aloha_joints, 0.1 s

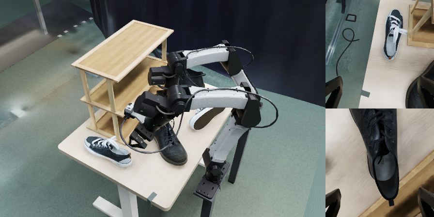R joints 47 124 122 -80 -4 -92, 297 109 160, 5 15 -99, 65 75 15, 98. L joints 39 70 76 -62 17 24, 262 378 268, 60 11 -79, 17 -98 0, 98. Camera -190 950 1048, 38 -63 -67, -85 -52 0
[0.685, 1.217, 1.322, -1.084, 0.299, 0.417, 1.00, 0.824, 2.166, 2.129, -1.388, -0.062, -1.597, 1.00]

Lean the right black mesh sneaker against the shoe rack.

[0.763, 1.197, 1.265, -1.016, 0.391, 0.486, 1.00, 0.843, 2.241, 2.252, -1.436, -0.056, -1.676, 1.00]
